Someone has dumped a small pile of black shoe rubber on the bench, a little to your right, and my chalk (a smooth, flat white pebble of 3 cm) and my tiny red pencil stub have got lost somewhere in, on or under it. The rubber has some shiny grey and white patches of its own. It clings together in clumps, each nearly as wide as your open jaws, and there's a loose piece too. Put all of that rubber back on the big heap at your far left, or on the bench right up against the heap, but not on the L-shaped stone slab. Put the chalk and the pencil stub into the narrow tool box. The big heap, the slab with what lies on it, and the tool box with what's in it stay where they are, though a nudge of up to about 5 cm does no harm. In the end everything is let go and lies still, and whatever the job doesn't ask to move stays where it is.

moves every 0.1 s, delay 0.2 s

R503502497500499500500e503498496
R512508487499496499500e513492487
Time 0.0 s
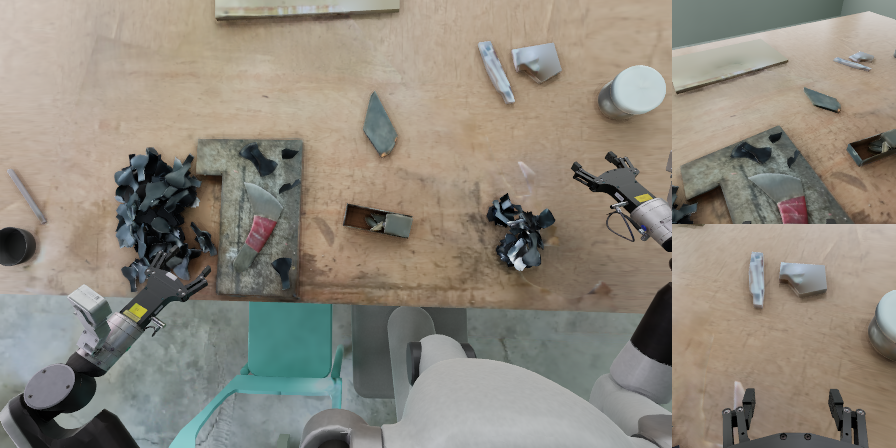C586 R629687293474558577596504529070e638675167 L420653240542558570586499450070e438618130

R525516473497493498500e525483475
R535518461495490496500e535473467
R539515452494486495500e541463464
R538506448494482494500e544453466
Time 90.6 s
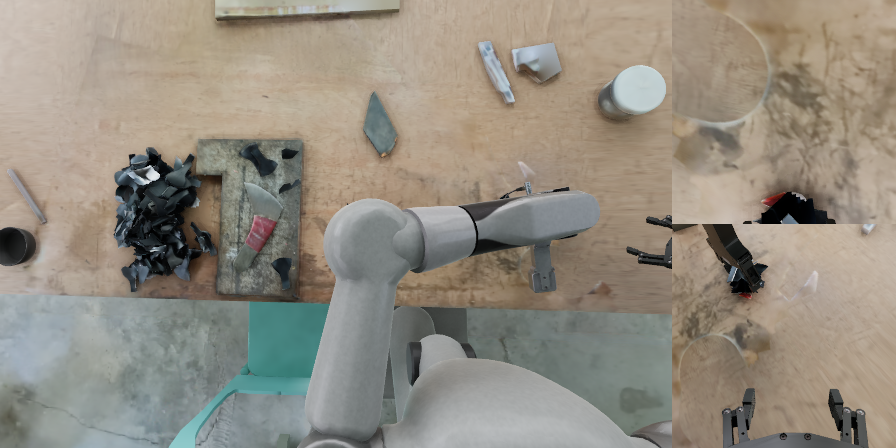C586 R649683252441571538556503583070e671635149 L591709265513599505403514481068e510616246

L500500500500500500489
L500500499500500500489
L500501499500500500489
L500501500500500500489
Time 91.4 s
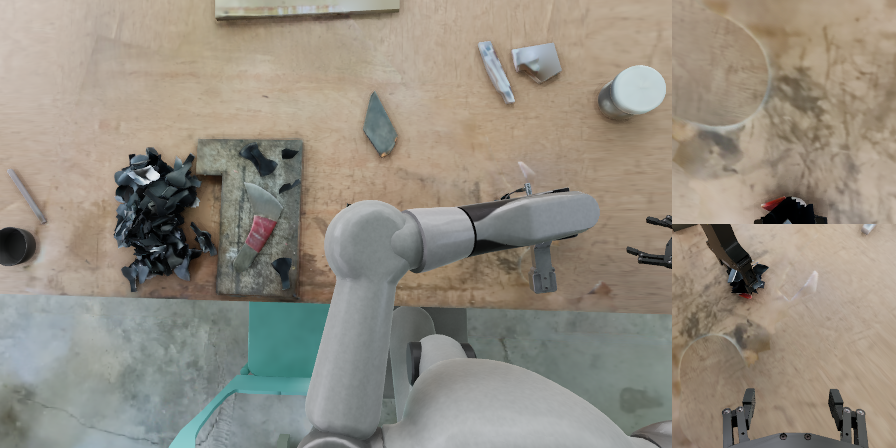C586 R649683252441571538556503583070e671635149 L592709265513599505403514481049e510618245

L500494500500500500494
L500488500500500500504
L500489501
L498489502
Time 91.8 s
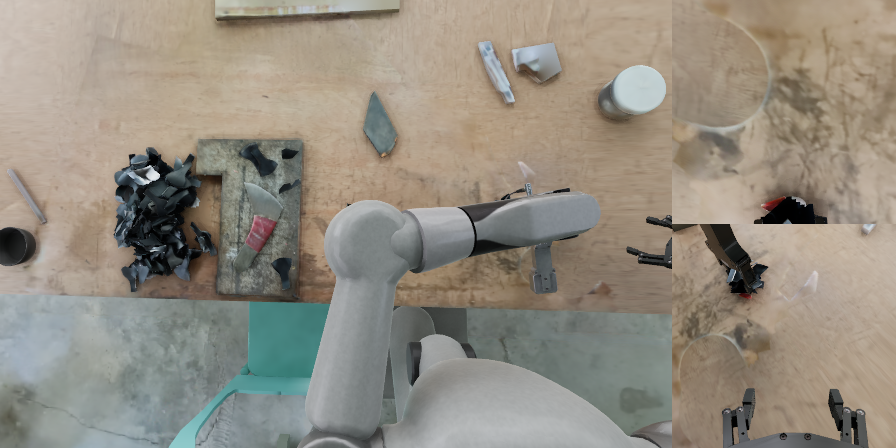C586 R649683252441571538556503583070e671635149 L592708264513599504403514481049e510617246

L496486501
L496483502
L496484502
L496484502
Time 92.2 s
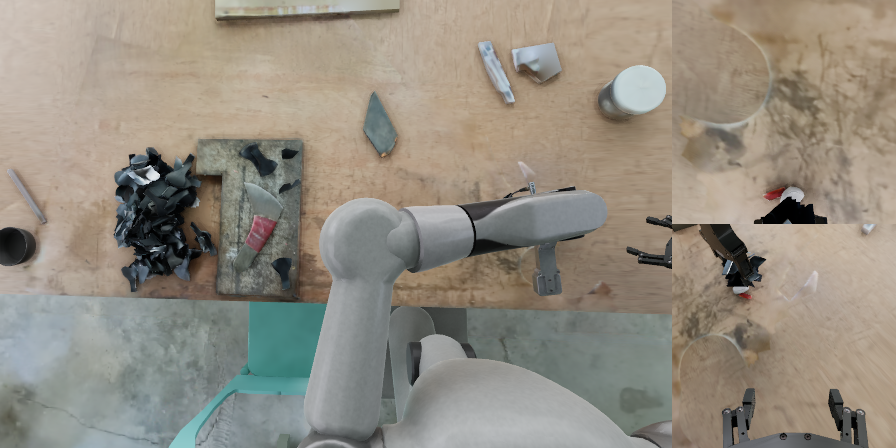C586 R649683252441571538556503583070e671635149 L591703264513599504403514481049e508614246

L496484502e496483502
L497487502e497483501
L495487504
L495486502
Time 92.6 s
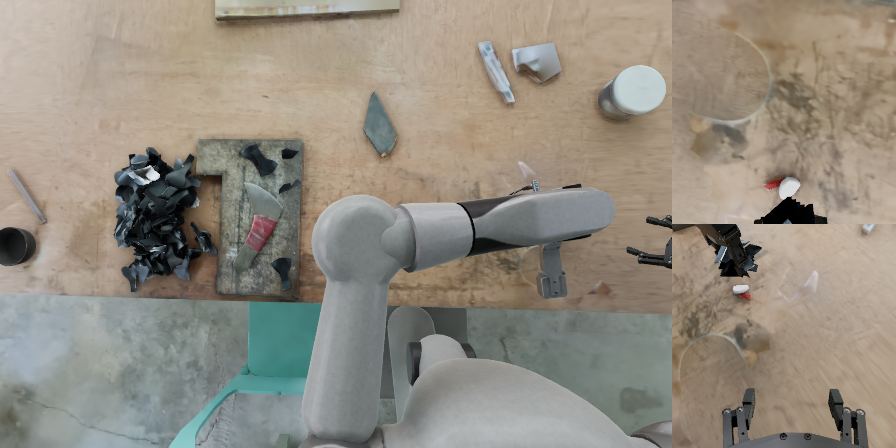C586 R649683252441571538556503583070e671635149 L590697264513599504403514481049e506610247

L496484502
L496483501
L496483501e496482500
L496484502e497480499
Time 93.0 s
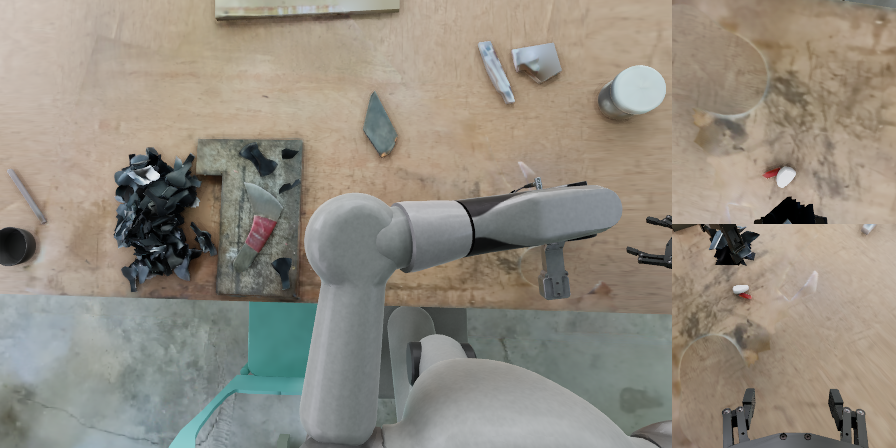C586 R649683252441571538556503583070e671635149 L588692264513599504403514481049e505605247

L496487504
L497493502
L499497501
hold
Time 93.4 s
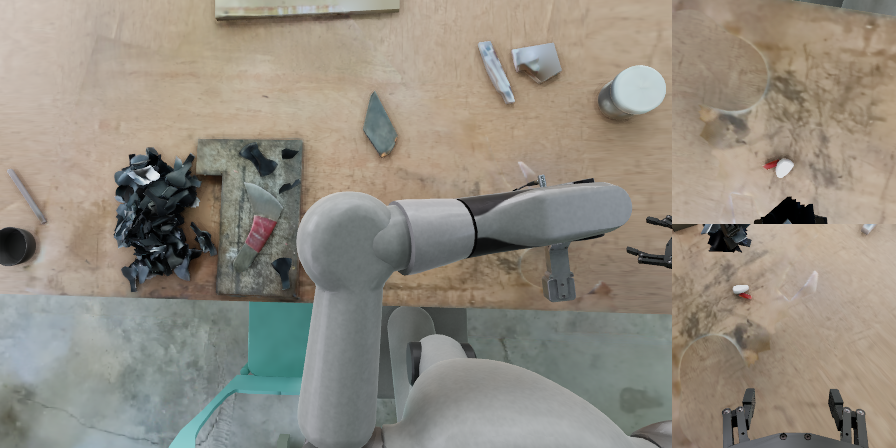C586 R649683252441571538556503583070e671635149 L587688265513599505403514481049e504601247

hold
hold
hold
hold
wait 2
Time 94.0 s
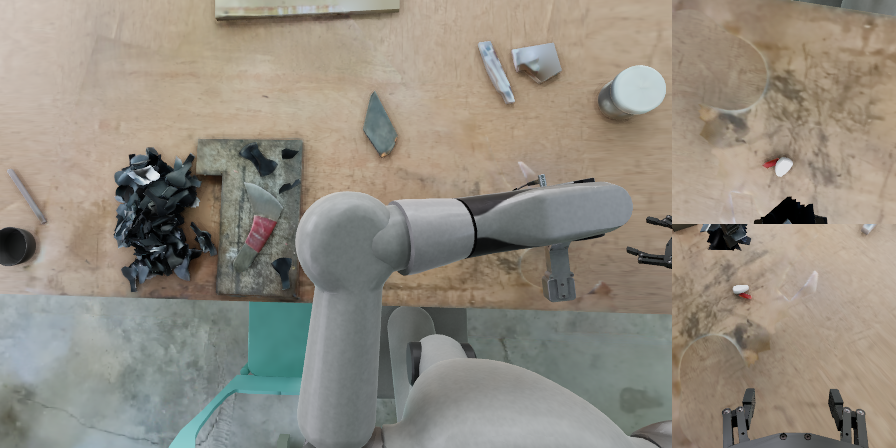C586 R649683252441571538556503583070e671635149 L587687265513599505403514481049e502601247

hold
L497499506e497500500
L490497523502498498500e490500501
L478494548506495497500e478500502
L462491571509492496500e468501502
L444489586510490496500e459501500
L420487596511488497500e451502497
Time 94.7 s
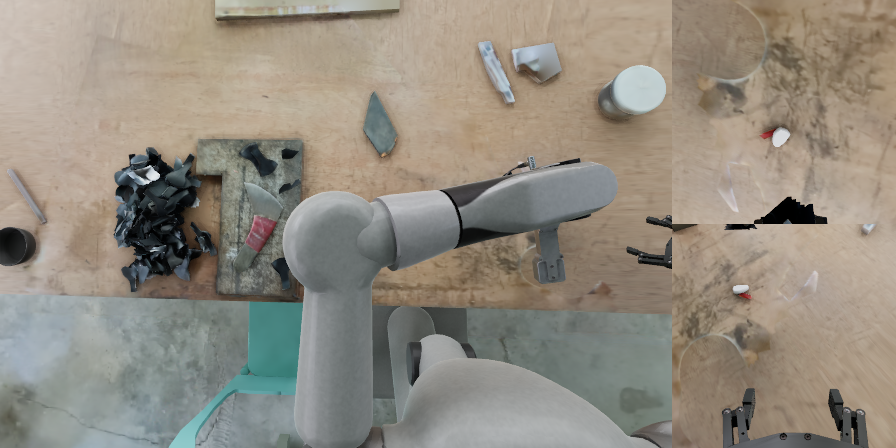C586 R649683252441571538556503583070e671635149 L579685282516598513404519478049e495601247

L395486598512487499500e445503493
L369487592512485501500e440504487
L345488579511484503500e438504481
L400494541505490503500e462503487
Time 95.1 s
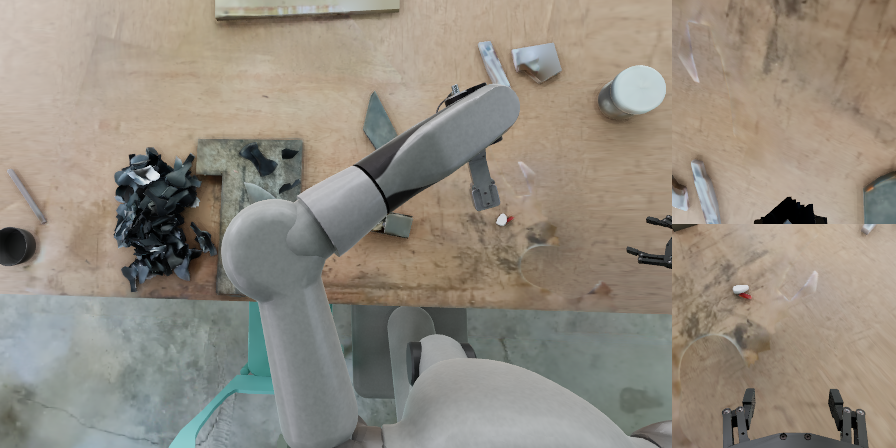C586 R649683252441571538556503583070e671635149 L539678321514594532409525467049e476601245

L388496527504489504500e463504483
L347496521505487507500e451505473
L375498512503486506500e463504478
L380501492500488505500e466504476
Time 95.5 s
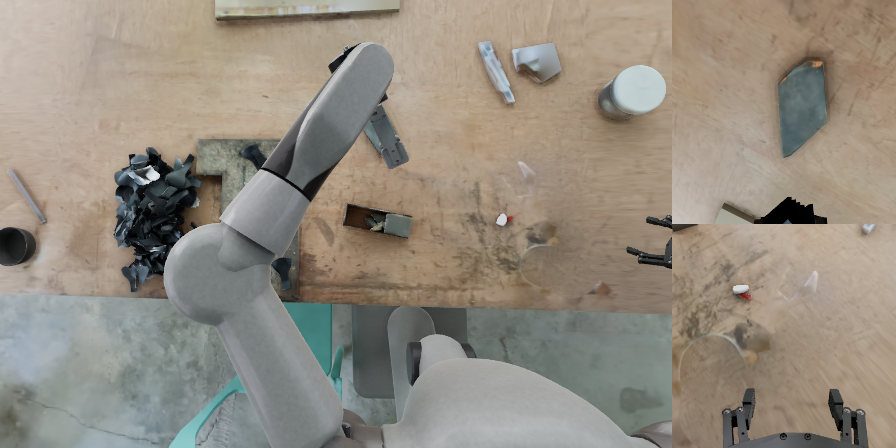C586 R649683252441571538556503583070e671635149 L484675337501591542414522455049e458602237

L345502472498487508500e459505465
L375502475499486506500e468504472
L391504459497488504500e472504471
L368505434494487506500e468504462
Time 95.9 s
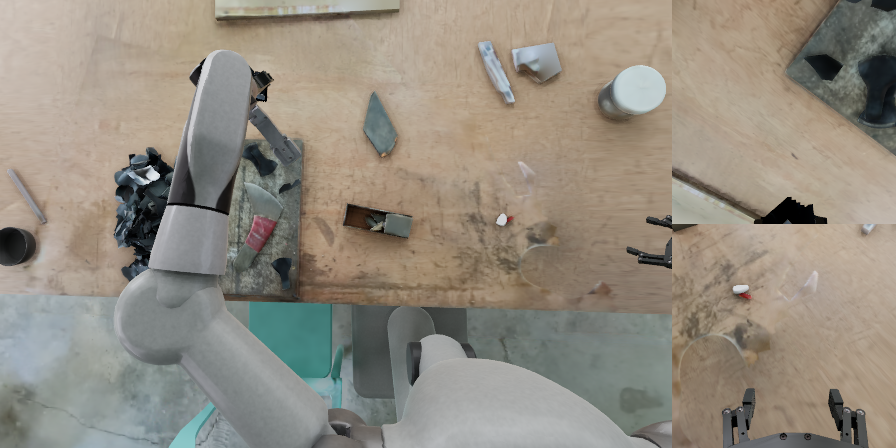C586 R649683252441571538556503583070e671635149 L433674330486590540422514440049e442604225

L395505445496487505500e476503470
L416506440495489503500e481503471
L407506421493488503500e480504466
L393507399492483503500e478504459
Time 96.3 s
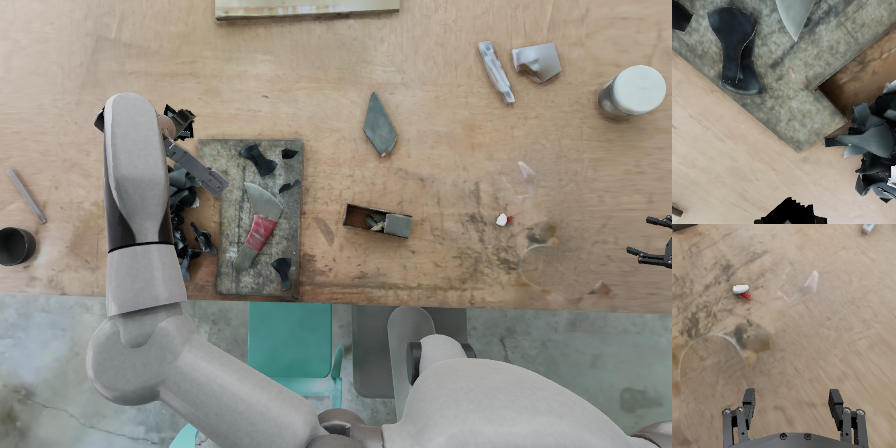C586 R649683252441571538556503583070e671635149 L395676309476592532429505430049e432605213

L425507412493487501500e485504467
L449505433494491500500e490503476
L472503460497495500500e495502487
L490502484e498501494
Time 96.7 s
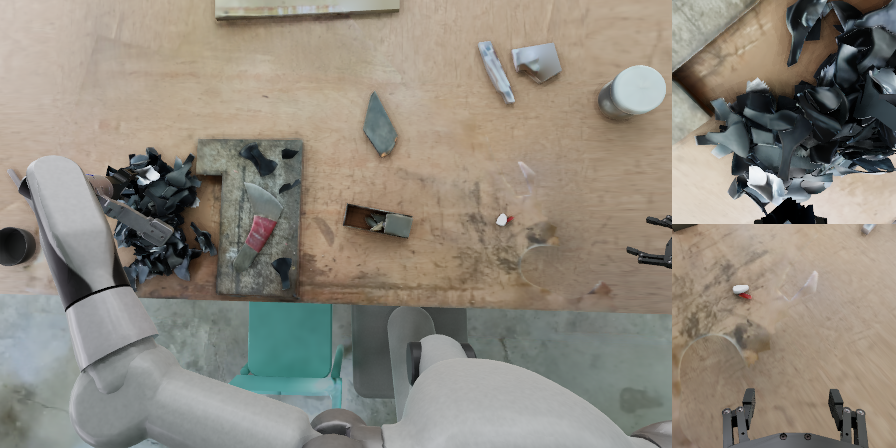C586 R649683252441571538556503583070e671635149 L360678274468594516443495418049e427606201

L498501496
hold
hold
hold
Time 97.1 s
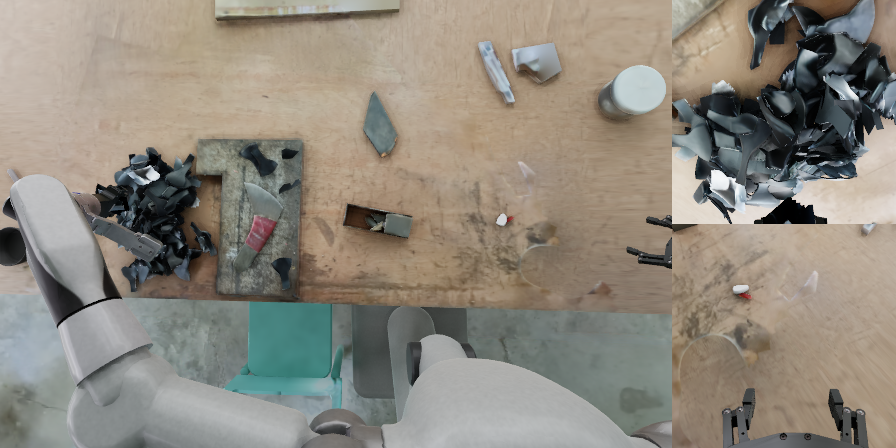C586 R649683252441571538556503583070e671635149 L358678269468594515445494417049e426607199

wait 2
L499506500
L500512500
L500516498499501500500
L501516499
L500516499
L500515500499501500500
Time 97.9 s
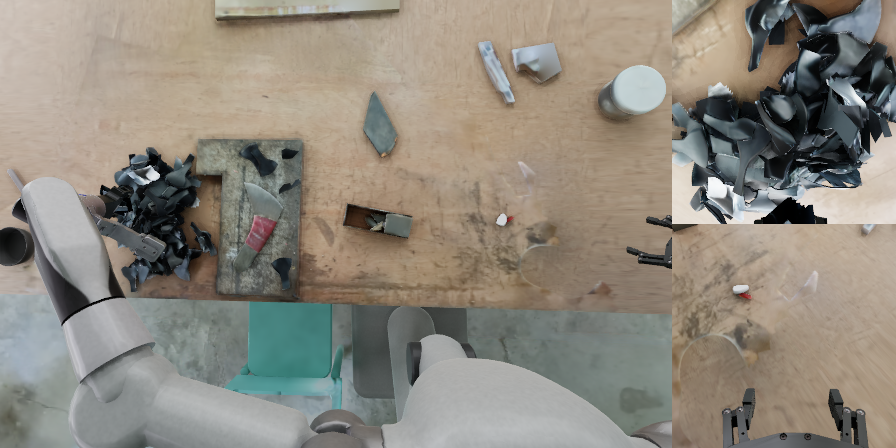C586 R649683252441571538556503583070e671635149 L357683269468594516444495417049e426608199

L501515500
L501516499499501500500
L501517499
L500516499499502500500
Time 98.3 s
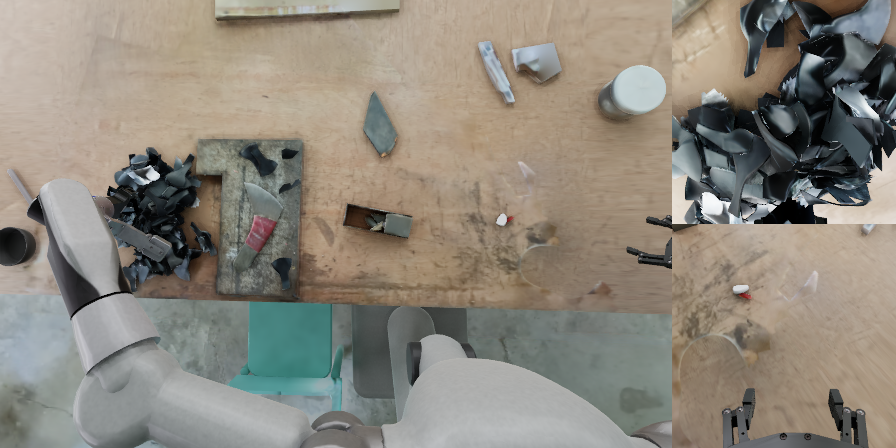C586 R649683252441571538556503583070e671635149 L358689270469594516443495418049e426609201

L501516499
L501516499
L502512499498501499521
L502507498498501499521
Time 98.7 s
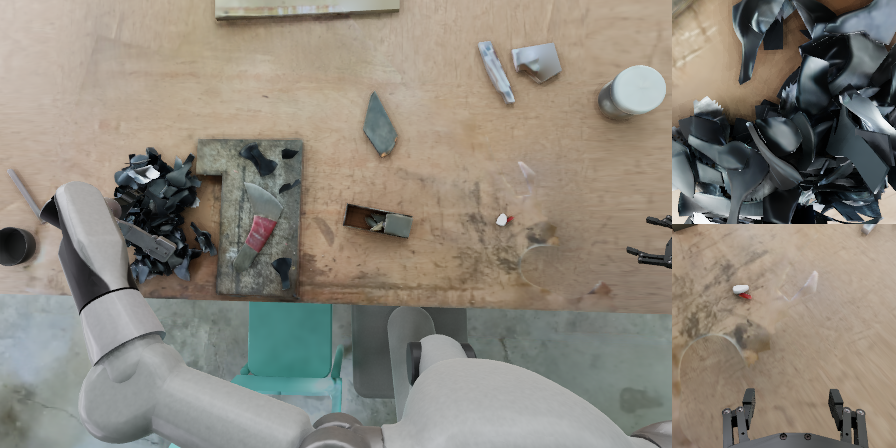C586 R649683252441571538556503583070e671635149 L357693270469593517442495419049e427611202

L501503497498500500516
L500502496
L500502497
L500502498
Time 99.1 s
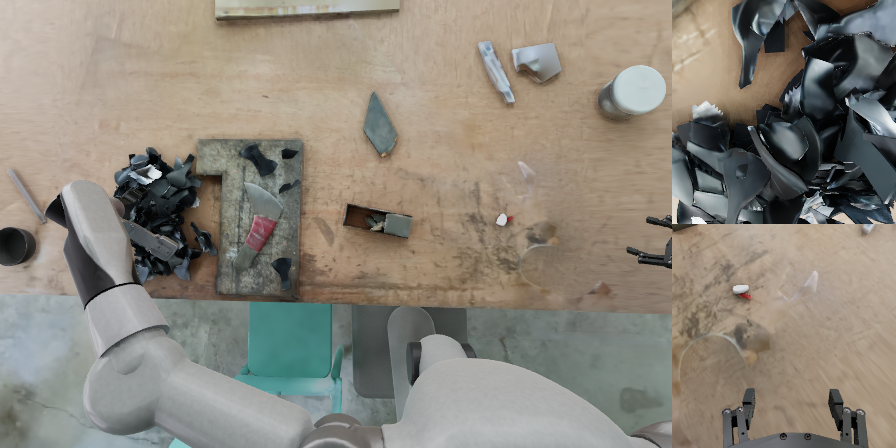C586 R649683252441571538556503583070e671635149 L358695270469594516442494419069e428612204

L500502498
L502496498
L503489498500501500500
L502484500
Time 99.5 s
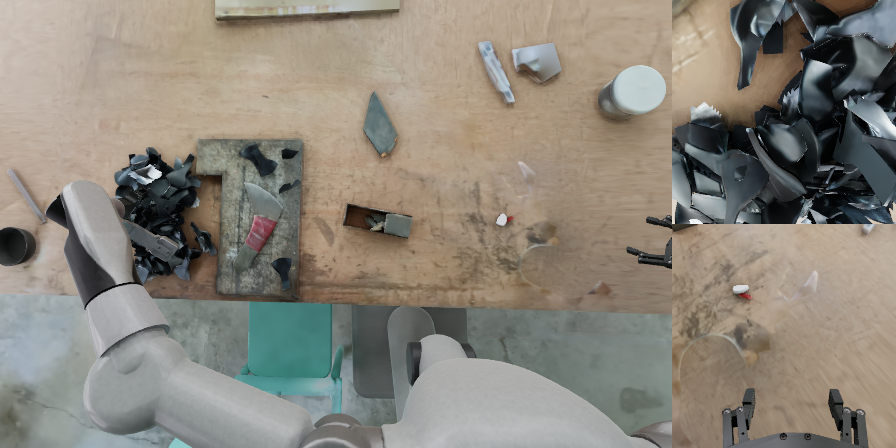C586 R649683252441571538556503583070e671635149 L358695269469594514442493419069e427611203

L502483501
L502483503
L502487503
L502486503
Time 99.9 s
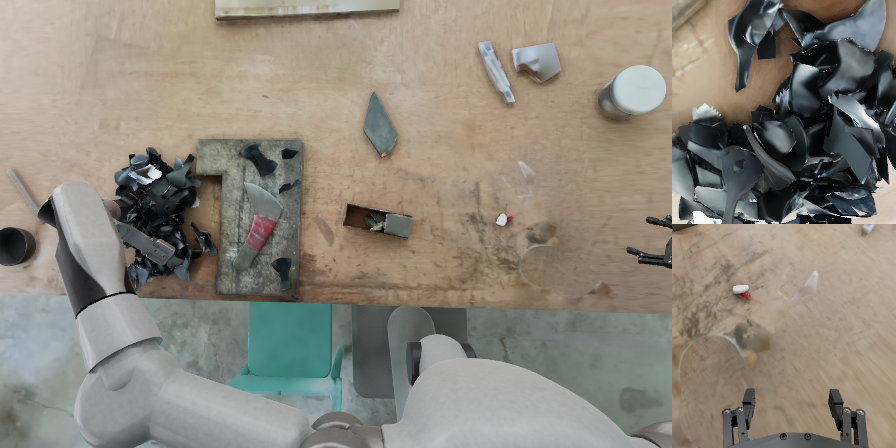C586 R649683252441571538556503583070e671635149 L359690268469594514441493420069e426609199

L502484503502501500500
L503482503
L502483502
L503483503e499492496
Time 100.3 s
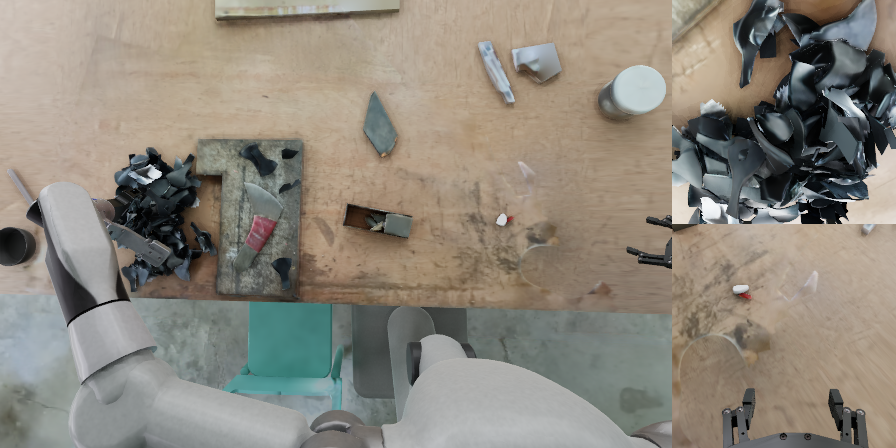C586 R649683252441571538556503583070e671635149 L359685267469594515440493420069e425607197

L502486503
L499491502
L500496502
L500498502
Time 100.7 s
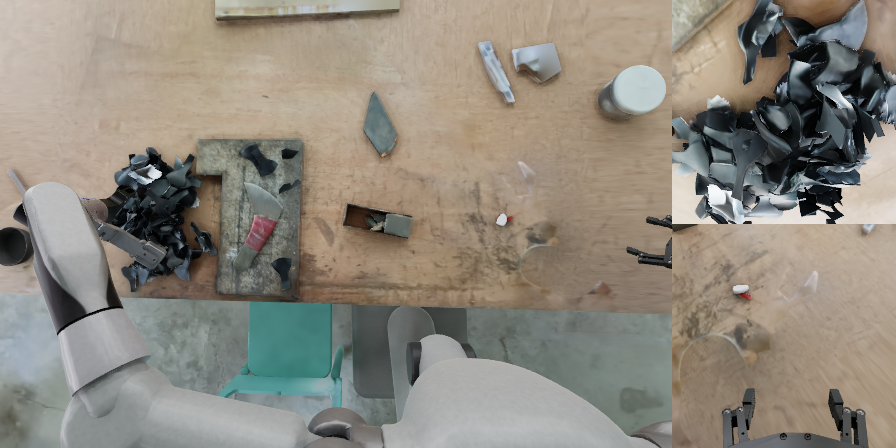C586 R649683252441571538556503583070e671635149 L360681268469594516440494420069e424606195

L500498502
L500498502
L500498502
L500499502
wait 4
L503499506501501500500e501500503
L512498521503502499500e502499507
L525497541506503498500e505498515
L540496560509505498500e507497521
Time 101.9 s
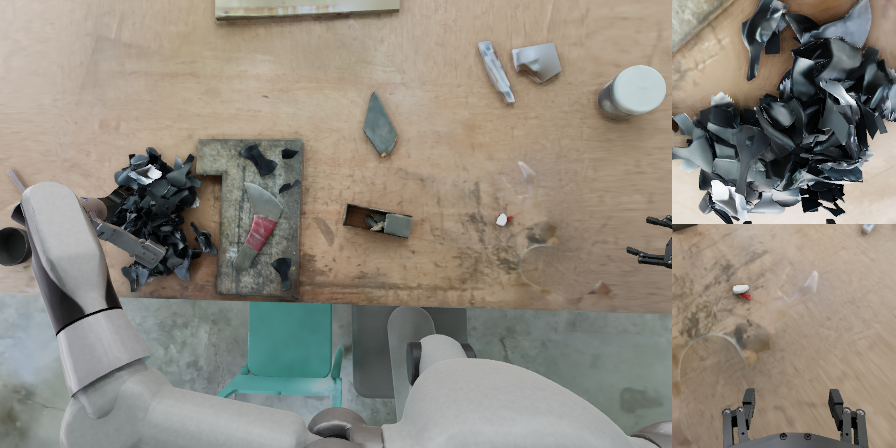C586 R649683252441571538556503583070e671635149 L362680271470594519440497420069e425605197

L555495573511506497500e510497525
L572493583513506494500e513497531
L588493588514505492500e517497535
L605494587514505490500e522497538
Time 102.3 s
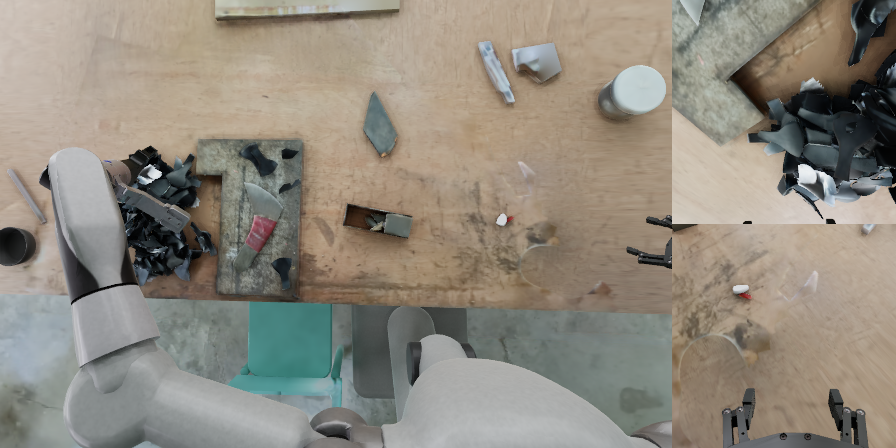C586 R649683252441571538556503583070e671635149 L383677300477590536436514425069e429604206

L621496581512505488500e527497541
L633498571509504486500e532498542
L645502558507503484500e537499542
L653506541504502482500e541500540
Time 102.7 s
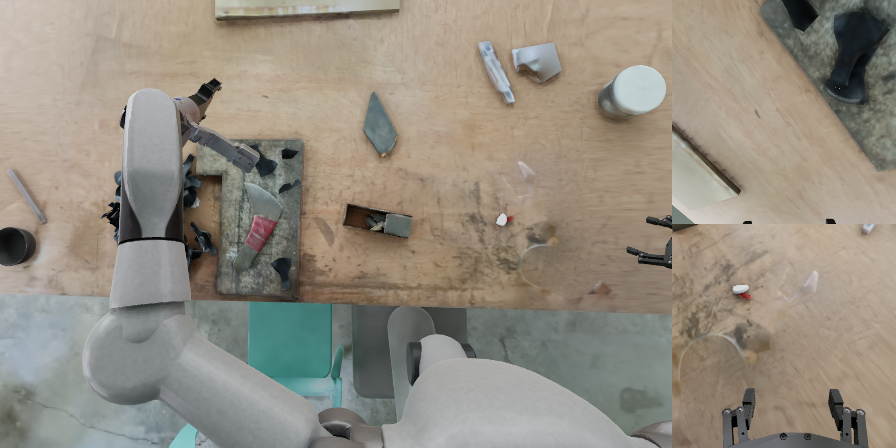C586 R649683252441571538556503583070e671635149 L429673335495584555439541432069e439603221

L655512521499502482500e545501537
L655518502494500483500e549502534
L652523483490499485500e552503531
L646528463487499487500e553504526
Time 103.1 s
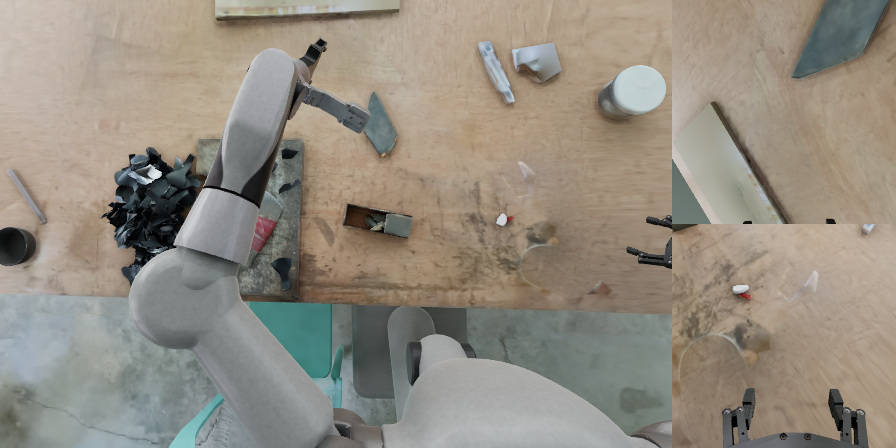C586 R649683252441571538556503583070e671635149 L491676347517581556454557432069e457603236

L635531446484499489500e553504521
L623533431481499492500e554504516
L607533419479499496500e553505512
L592532411479499499500e550505507
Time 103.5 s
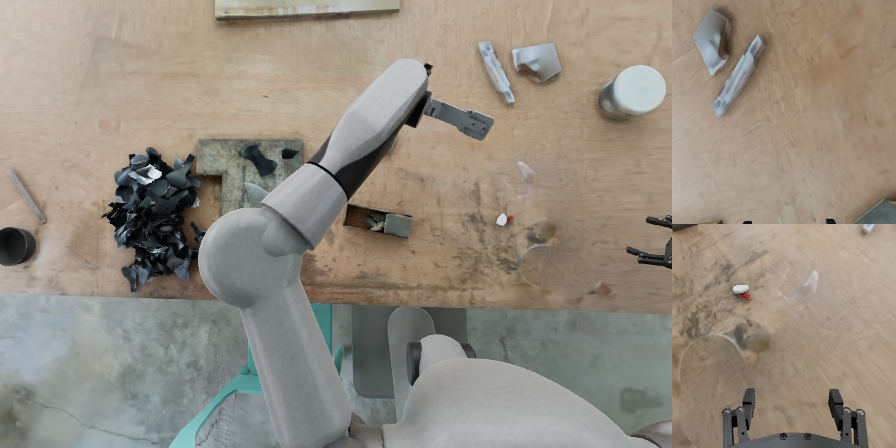C586 R649683252441571538556503583070e671635149 L547687328529587539468547418069e478604245

L577529408480500502500e547505503
L561525409481501504500e543505501
L546520413483501505500e537505498
L533516423486501506500e531504497
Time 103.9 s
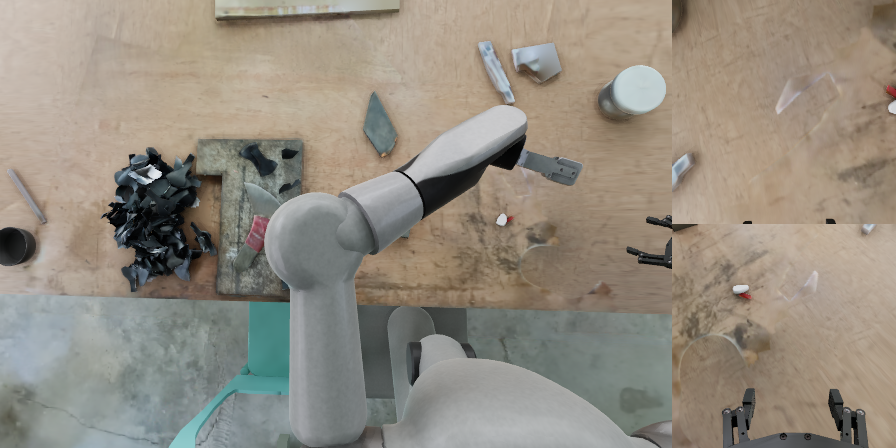C586 R649683252441571538556503583070e671635149 L579698292528595512471520407069e496606248

L524512436488502505500e526503497
L516508453491502504500e519503497
L507505472495501503500e511502498
L503502487e504501499
